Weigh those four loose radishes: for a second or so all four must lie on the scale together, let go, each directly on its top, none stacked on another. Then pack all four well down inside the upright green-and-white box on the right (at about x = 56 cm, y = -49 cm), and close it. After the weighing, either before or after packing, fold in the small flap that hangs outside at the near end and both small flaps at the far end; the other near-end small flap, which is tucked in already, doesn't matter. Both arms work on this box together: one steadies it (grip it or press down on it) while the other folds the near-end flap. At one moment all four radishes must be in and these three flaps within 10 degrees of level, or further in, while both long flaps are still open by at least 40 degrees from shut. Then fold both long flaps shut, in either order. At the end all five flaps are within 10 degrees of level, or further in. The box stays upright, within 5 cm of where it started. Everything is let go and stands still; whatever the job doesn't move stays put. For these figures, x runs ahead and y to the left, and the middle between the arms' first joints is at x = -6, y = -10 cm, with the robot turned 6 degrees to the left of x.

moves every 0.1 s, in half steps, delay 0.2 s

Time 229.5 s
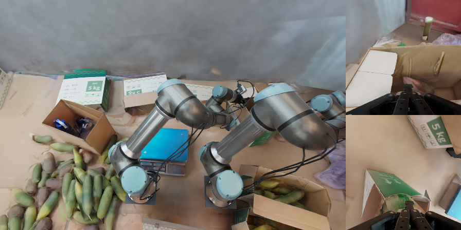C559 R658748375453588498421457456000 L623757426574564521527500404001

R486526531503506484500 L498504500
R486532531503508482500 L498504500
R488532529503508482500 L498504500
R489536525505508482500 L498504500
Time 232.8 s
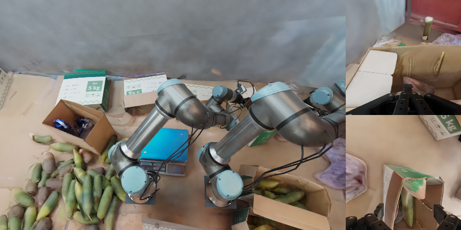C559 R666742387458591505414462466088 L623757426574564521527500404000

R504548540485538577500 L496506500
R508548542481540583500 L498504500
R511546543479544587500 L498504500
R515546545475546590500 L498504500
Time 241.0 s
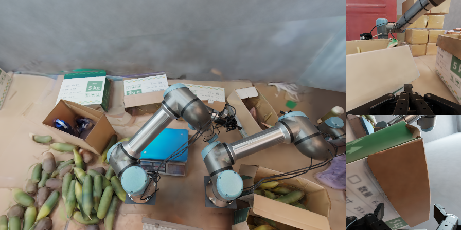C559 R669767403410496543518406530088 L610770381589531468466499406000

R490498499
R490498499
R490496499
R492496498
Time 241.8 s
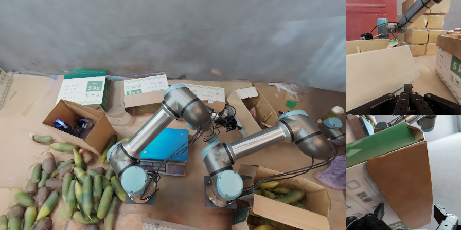C559 R666767403410496542518406530088 L610770381589531467466499406000

R492498498
R494498498
R494494498
R494492498
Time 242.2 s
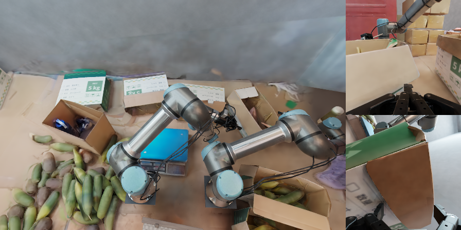C559 R665767402410496542518406530088 L610770381589531467466499406000

R494492498
R496492498
R498494498
R498496500
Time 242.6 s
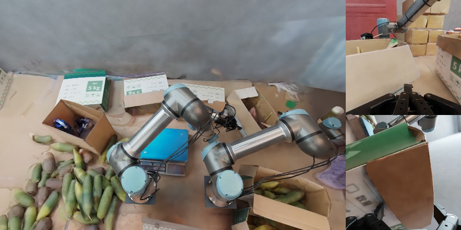C559 R665767402410496543518406530088 L610770381589531467466499406000

R500496500
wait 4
R500492500
R502486500
R504482500
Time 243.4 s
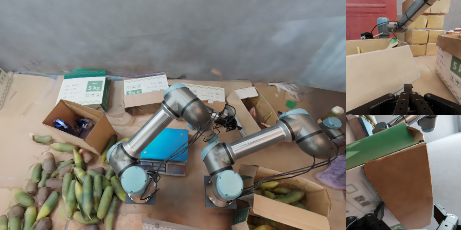C559 R665766402410497543518406530088 L610770381589531467466499406000

R506482502
R514482503
R520484505
R529480508
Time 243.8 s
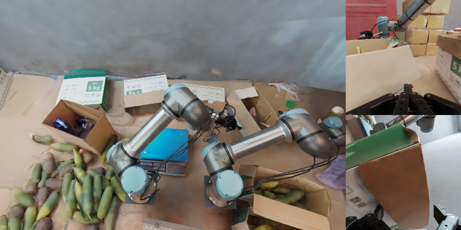C559 R665764402410496543518406530088 L610770381589531467466499406000

R535480510
R541476512
R545470511
R547452511
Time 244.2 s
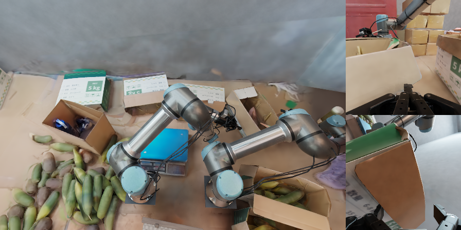C559 R669761404410497543517406530088 L610770381589531467466499406000

R547436511
R541418510
R535408508
R518410501508500492500
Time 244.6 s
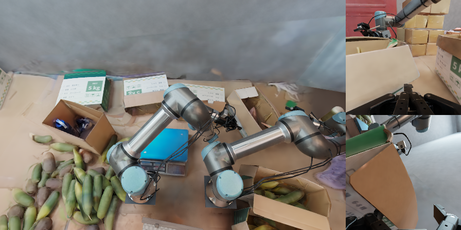C559 R674754405410497543517406530088 L610770381589531467466499406000

R504418496517500483500
R493424490525500474500
R487428487530500470500
R465428484524498461500
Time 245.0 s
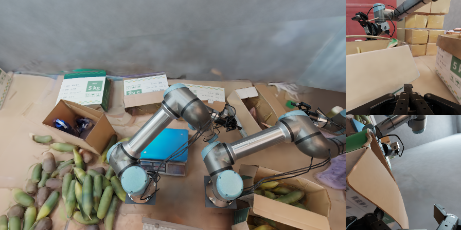C559 R676743405409498542514404526088 L610770381589531467466499406000

R445424481515498453500
R439438482507498455500
R439452484504498460500
R443468485500498466500
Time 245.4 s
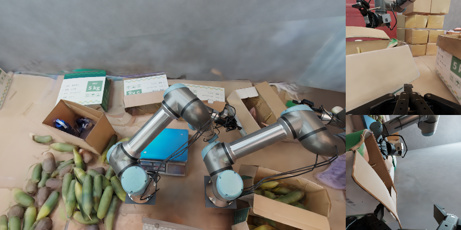C559 R672734404410509542498401517088 L610770381589531467466499406000

R449478489498498470500
R451484489498498472500
R455488491499498476500
R455494491499496476500
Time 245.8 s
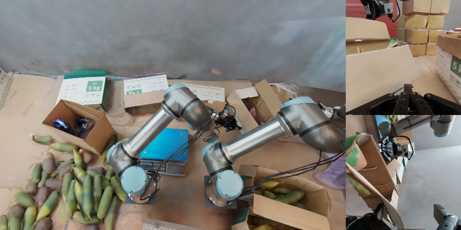C559 R665730402412522542484403517088 L610770381589531468466499406000

R455500491499496478500
R455504489499496476500
R455508489497496476500
R453508489497498476500
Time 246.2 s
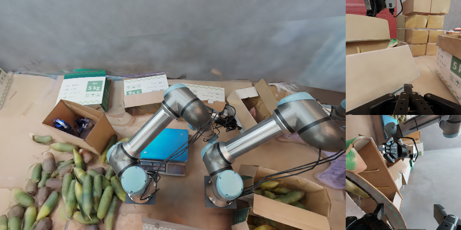C559 R659729401414531540474405517088 L610770381589531468466499406000

R455510489497498476500
R455514491495498476500
R457520491495498478500
R459526492493498478500
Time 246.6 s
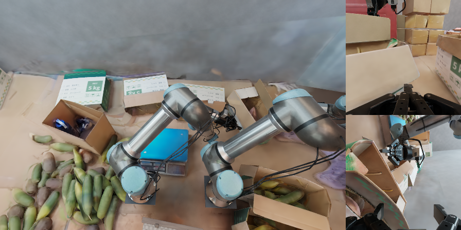C559 R654730399417540539465408518088 L610770381589531468466499406000

R459528492491500479500
R459530492491500479500
R464528494491500481500
R468532496491500481500
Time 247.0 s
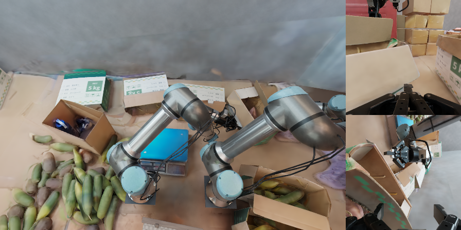C559 R649733398421548537456412521088 L610770381589531467466499406000

R472536496491500479500
R474540496491500479500
R474542496489500477500
R474542498489500477500
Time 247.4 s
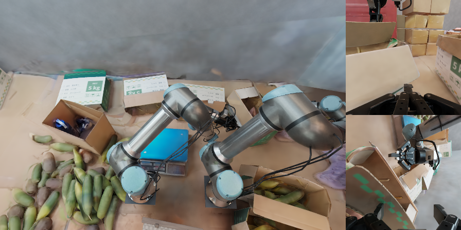C559 R645737398425556535449417524088 L610770381589531467466499406000

R480534497491500481500
R484536499491500481500
R488534499491500483500
R490536501491500483500
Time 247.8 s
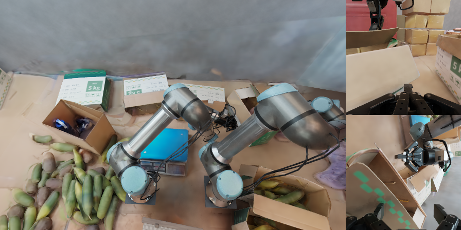C559 R642741397431564533442423527088 L610770381589531467466499406000

R492536500493500482500
R494534500493500482500
R494532500493500484500
R494528500493500486500
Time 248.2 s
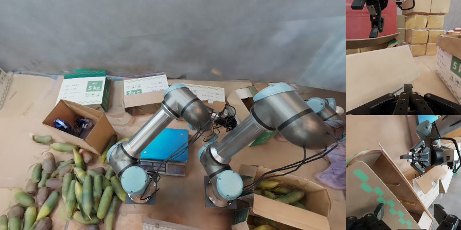C559 R640745397435570530437429530088 L610770381589531467466499406000

R496524500493500488500
R498522500495500488500
R500520502495500488500
R500520502495500490500
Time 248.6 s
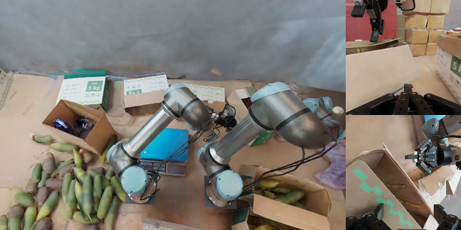C559 R639748397439574528433433532088 L610770381589531467466499406000

R502518502495500490500
R502518502496500492500
R502516502498500492500
R502514502498500492500
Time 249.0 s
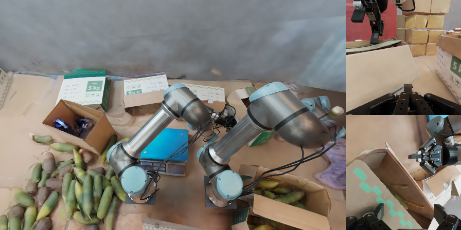C559 R639750397442577527430436533088 L610770381589531467466499406000

R502512502498500494500
R502512500498500494500
R502512500
R502510500498500494500
